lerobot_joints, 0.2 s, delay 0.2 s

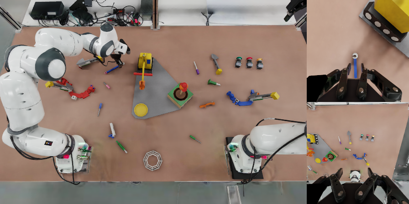R joints -6 -5 -1 -85 1 72 -8, 472 -580 543, -15 2 -99, 2 -100 -2, 84. L joints -13 39 -11 -103 11 141 27, 595 286 26, -1 0 -100, -84 -55 1, 36. Camera -83 20 1058, 34 0 -94, 0 -100 0
{"right_j1.pos": -6.1, "right_j2.pos": -4.5, "right_j3.pos": -1.1, "right_j4.pos": -84.7, "right_j5.pos": 1.1, "right_j6.pos": 72.2, "right_j7.pos": -8.2, "right_grip.pos": 99, "left_j1.pos": -12.8, "left_j2.pos": 39.2, "left_j3.pos": -10.7, "left_j4.pos": -102.7, "left_j5.pos": 11.0, "left_j6.pos": 140.6, "left_j7.pos": 27.2, "left_grip.pos": 43}

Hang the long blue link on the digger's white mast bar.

{"right_j1.pos": -6.1, "right_j2.pos": -4.5, "right_j3.pos": -1.1, "right_j4.pos": -84.7, "right_j5.pos": 1.1, "right_j6.pos": 72.2, "right_j7.pos": -8.2, "right_grip.pos": 99, "left_j1.pos": -13.1, "left_j2.pos": 40.9, "left_j3.pos": -10.1, "left_j4.pos": -101.8, "left_j5.pos": 11.5, "left_j6.pos": 141.4, "left_j7.pos": 26.8, "left_grip.pos": 42}
